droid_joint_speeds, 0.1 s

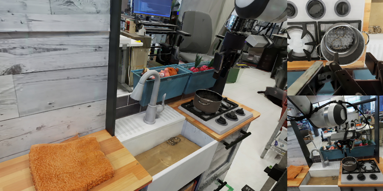R joints -35 55 15 -82 -15 139 -17, 678 -282 304, 8 2 -100, -1 100 2, 50. Camera 314 394 519, 69 -57 -44, -58 -80 13

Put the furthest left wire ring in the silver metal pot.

[0.03, 0.00, -0.03, 0.01, 0.01, -0.03, 0.00, 0.44]
